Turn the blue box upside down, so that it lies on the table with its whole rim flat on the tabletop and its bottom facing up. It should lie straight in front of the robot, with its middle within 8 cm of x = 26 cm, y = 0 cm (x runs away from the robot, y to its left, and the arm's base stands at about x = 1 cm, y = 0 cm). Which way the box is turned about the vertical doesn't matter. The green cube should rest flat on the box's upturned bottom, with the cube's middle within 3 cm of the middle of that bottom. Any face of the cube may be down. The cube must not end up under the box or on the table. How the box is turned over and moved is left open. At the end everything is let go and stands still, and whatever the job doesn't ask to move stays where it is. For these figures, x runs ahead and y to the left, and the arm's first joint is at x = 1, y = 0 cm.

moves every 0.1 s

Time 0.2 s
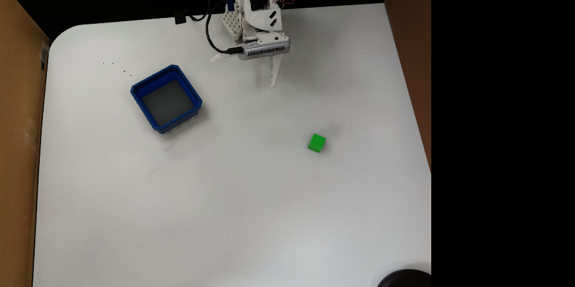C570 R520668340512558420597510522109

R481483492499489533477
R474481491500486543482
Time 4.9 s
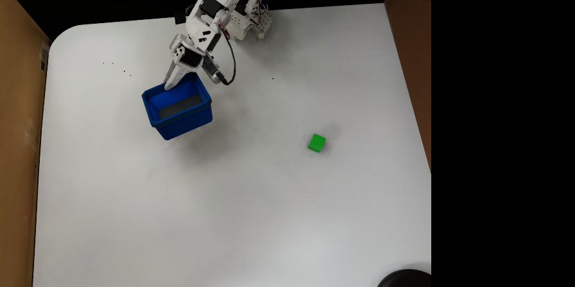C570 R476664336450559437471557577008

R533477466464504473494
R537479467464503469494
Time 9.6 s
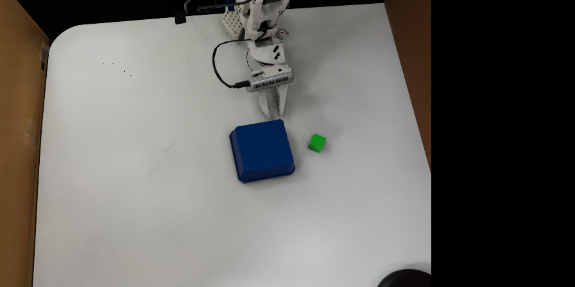C570 R527683332522549416597498524019

R500503504503499502500
R500503504
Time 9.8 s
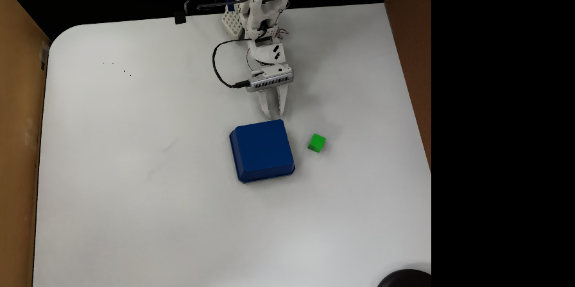C570 R527683332522549416597499524019

R500503504
R500502503
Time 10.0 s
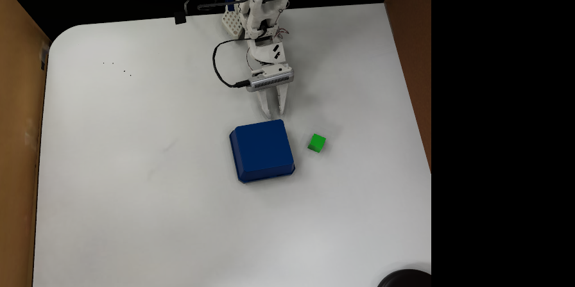C570 R527684333522550416597499525019

R500502502
hold
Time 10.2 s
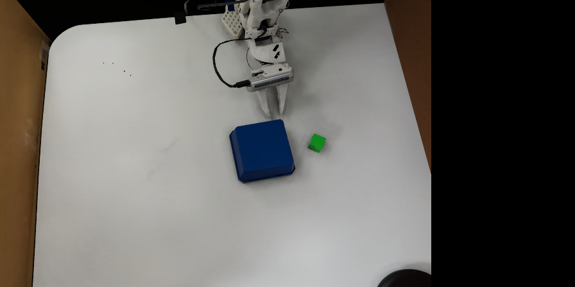C570 R527684333522551417597499525019

hold
hold
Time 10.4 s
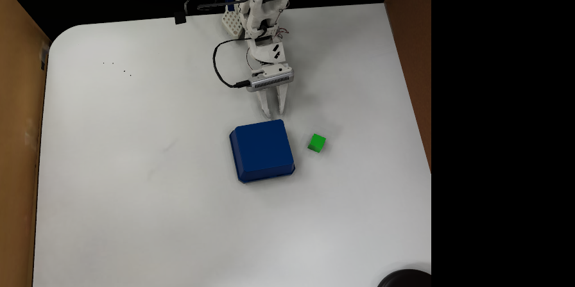C570 R527684333522551417597499525019

hold
R501488500502498503507
R502486501502498503507
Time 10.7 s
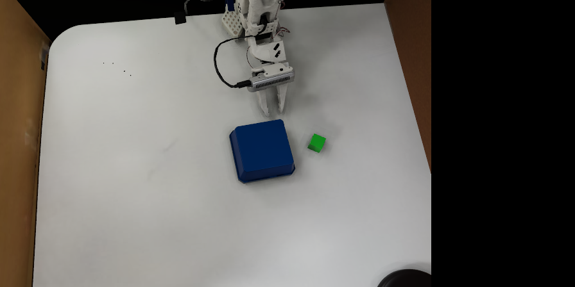C570 R527683334522555419596501526023

R504474498499496503500
R503480499500496503500
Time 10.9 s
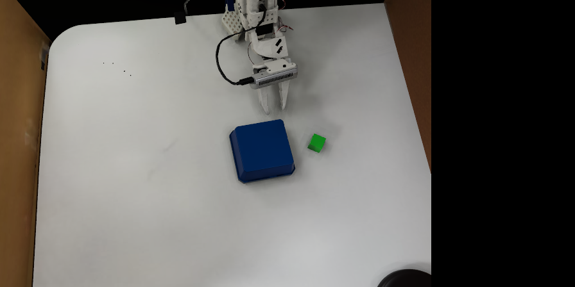C570 R527680334522558421596503529026

R507471498500492507509
R506476500501492507509
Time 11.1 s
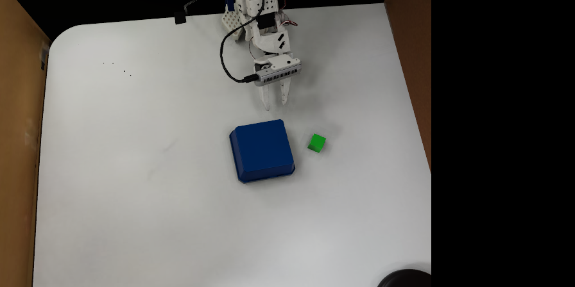C570 R528677336523563426594507534031

R510465497499488509506
R515477495503482515509
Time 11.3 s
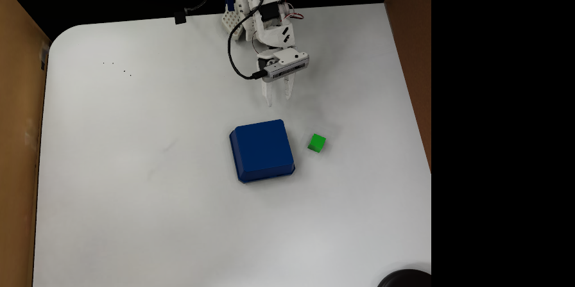C570 R530671335524566429588515544036

R521487490501478516508
R526505485506475520511
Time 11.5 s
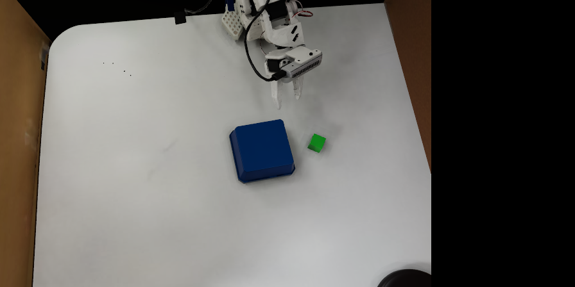C570 R533669334527568432580523555041

R531510478506473521507
R529512479504477517507
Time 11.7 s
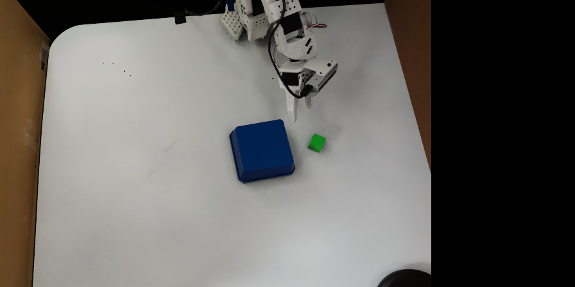C570 R541671328529576441560534573048

R523514484504483512500
R513509491502491506500
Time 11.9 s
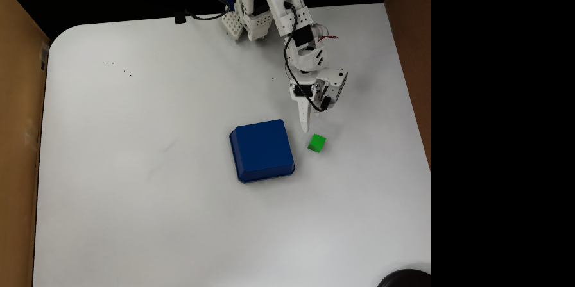C570 R545674326529579446549536579050

R504503497
R501500498
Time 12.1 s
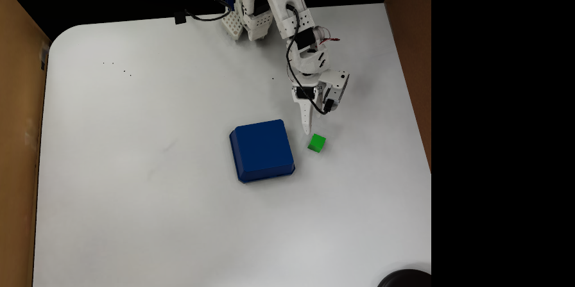C570 R545674326529580447548536580050

R501499498
hold
R501499498
hold
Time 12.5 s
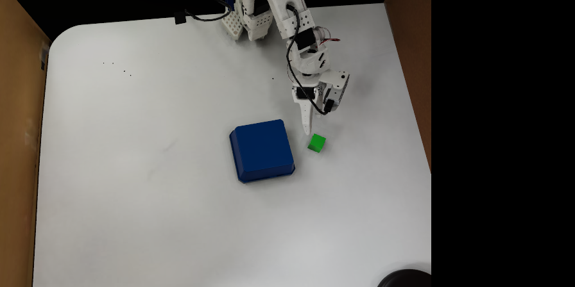C570 R545674325529580447548536580050

hold
hold
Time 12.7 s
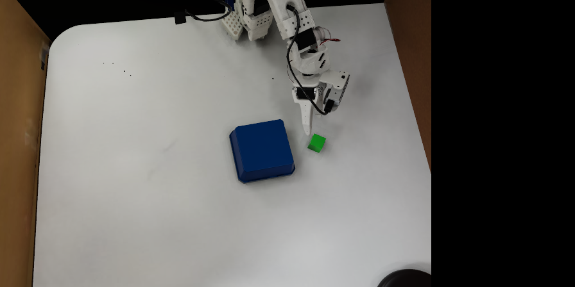C570 R545674325529580447548536580050

hold
R502503497506500503500
R504506494513500507500
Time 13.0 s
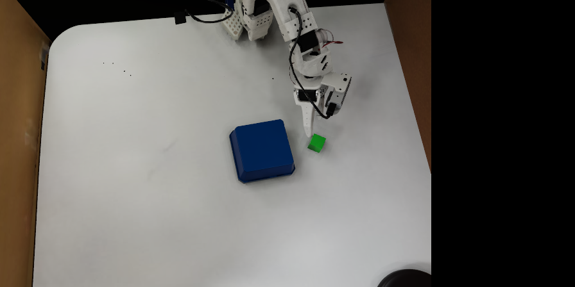C570 R546674325527582449547535581050

R505511490516500508500
R506516488517500509500
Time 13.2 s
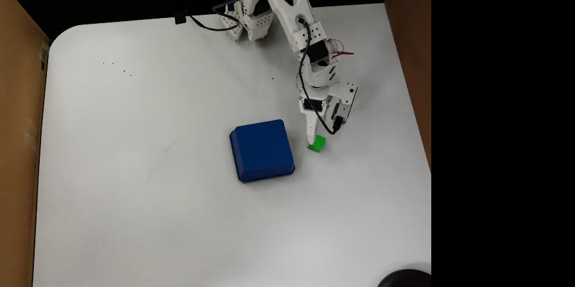C570 R547677322521590462545526585050

R505523491513500507500
R504527493507500503500
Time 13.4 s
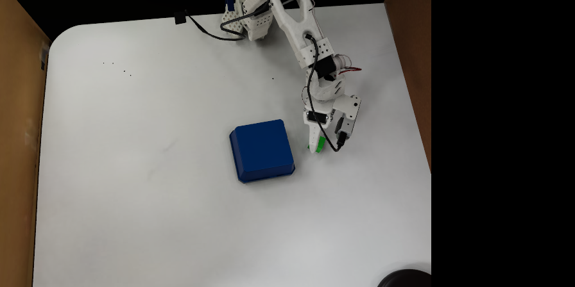C570 R548680320518593468544522587050

R501518495503501502490
R500506493501501500490
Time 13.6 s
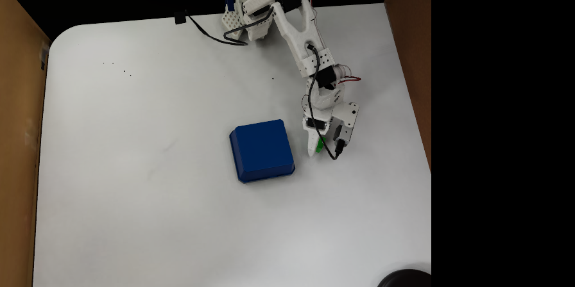C570 R548685320516594471544520588045

R499499490499502499462
R494501492500504500467
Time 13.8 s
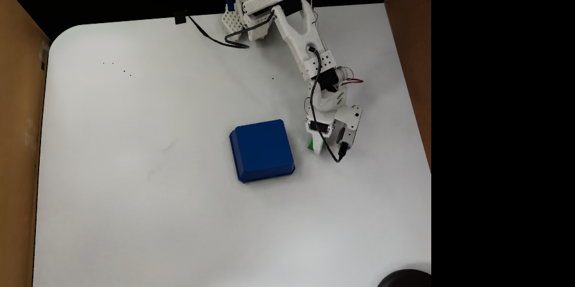C570 R549684318517594469544521587028

R495501496501503500479
R496501499501502500485
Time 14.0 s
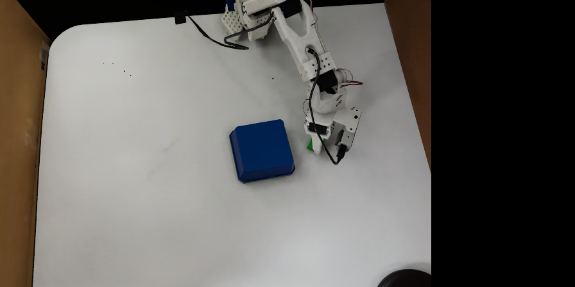C570 R549684317516594469545521587025

R497501500501501500485
R497501500501501500485
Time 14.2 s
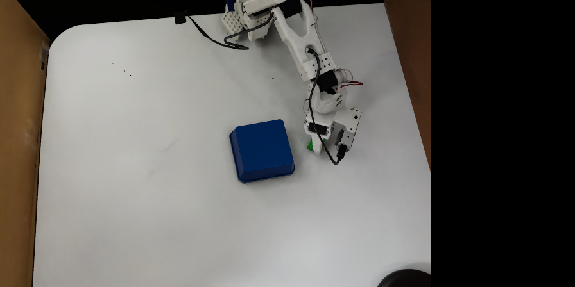C570 R549684317516594469545521587025

R498501500
R497500500
R498501500
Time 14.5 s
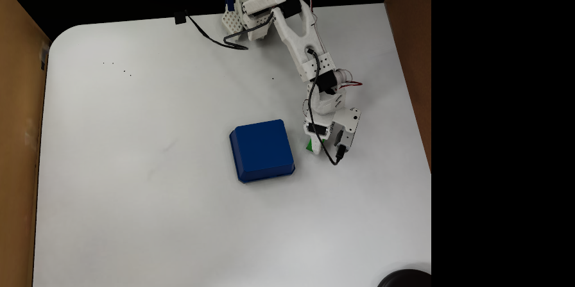C570 R548684317516594469545521587025

hold
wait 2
R499485501499500500490
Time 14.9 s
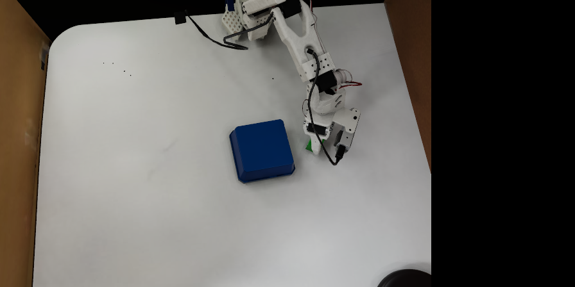C570 R548684317515594471545520587025

R498469500
R494456497497503498490
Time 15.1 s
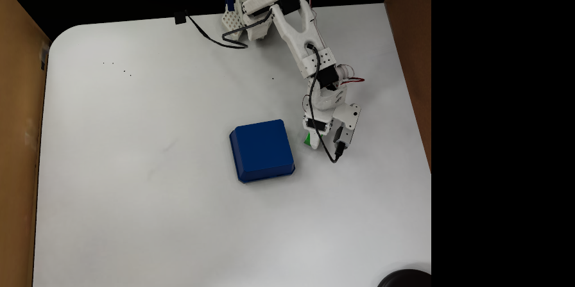C570 R547679318514595473546518587025

R491446493493504497490
R478464491495509498490
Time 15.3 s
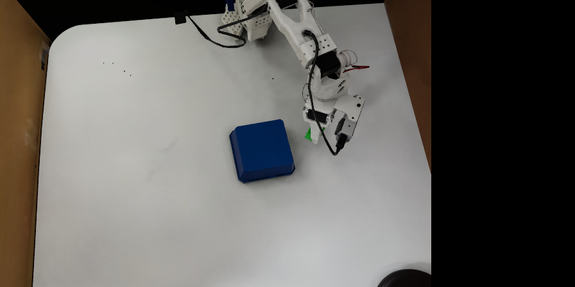C570 R544670317514594470550520584025

R466485489497514499490
R450499492501520500490
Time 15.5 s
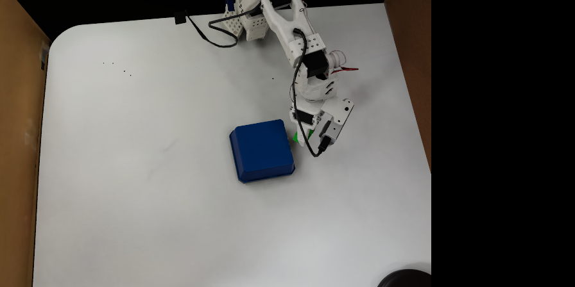C570 R539668315512594468556520580025

R440501495502523500490
R454506498501517500490
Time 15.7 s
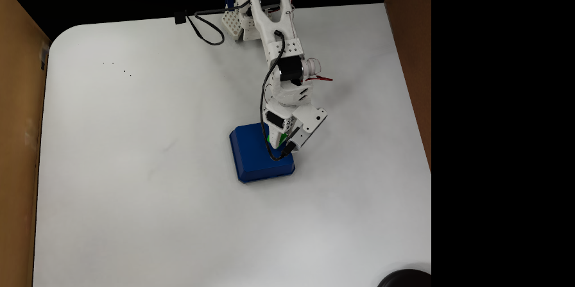C570 R524670314505595470570518569025

R475508499499510500490
R490508498497504500490
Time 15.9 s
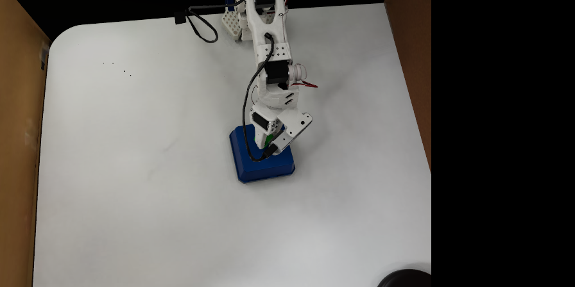C570 R521672314503595470574518565025

R497506498497501500490
R498504499
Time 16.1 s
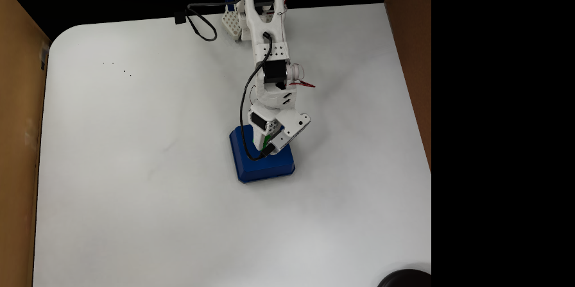C570 R520672314503594467574520564025

hold
hold
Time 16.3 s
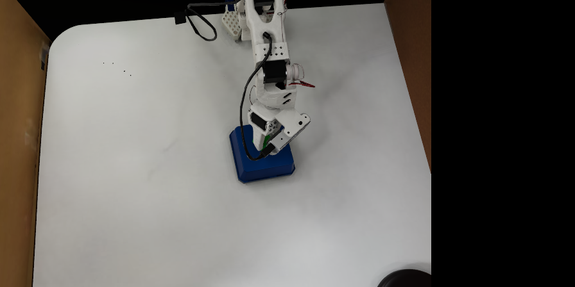C570 R520672314503594467574520564025

hold
R501501501499500500514
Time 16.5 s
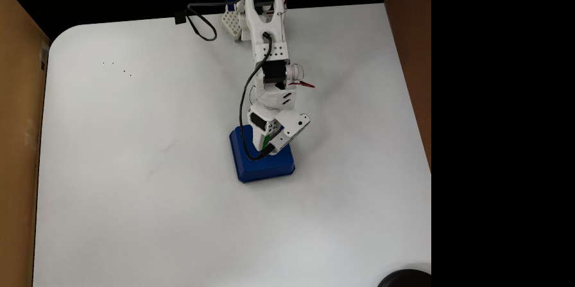C570 R520672313503594467574520564025

R504502502500499500507
R503494505499499500519
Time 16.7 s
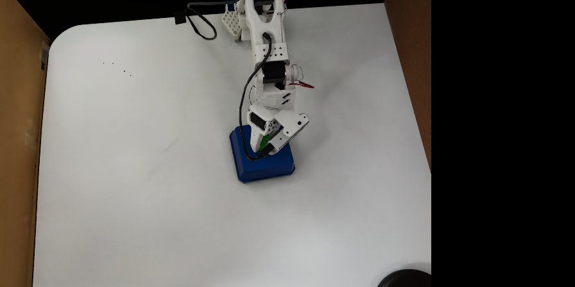C570 R520673315503595469574519564035

R502483504495499500514
R501471514488499499513
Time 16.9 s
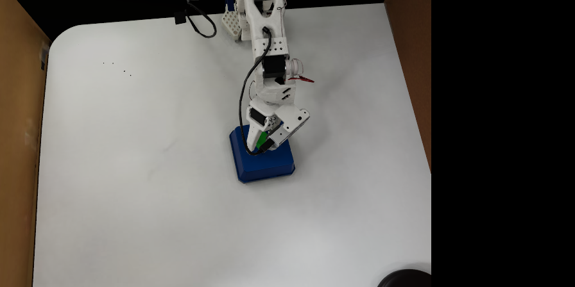C570 R520670316504594465574521564045

R500462523482499498506
R500465526480499498500
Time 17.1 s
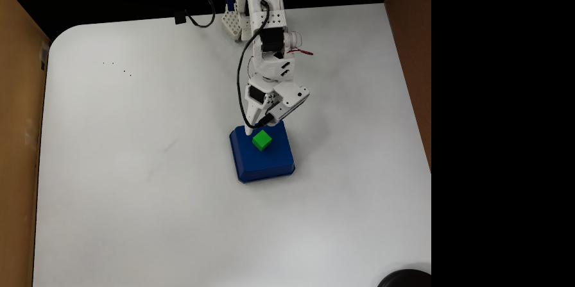C570 R519663322504589455575527561049

R501470526480499498500
R501484515488499499500
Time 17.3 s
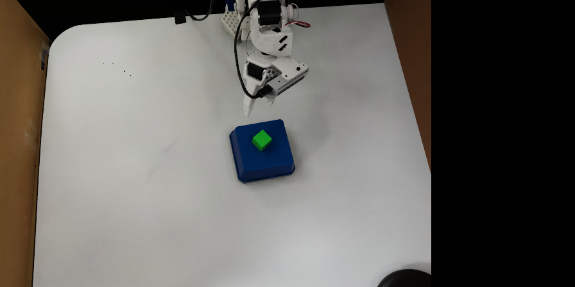C570 R519659327505584446575533558049

R502492504494499499500
R503496499
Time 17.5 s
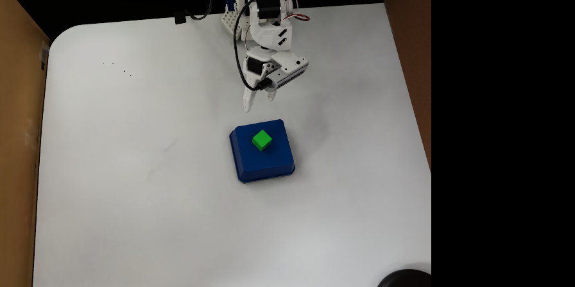C570 R519658327506583444575533557049

R503497499
R503498499
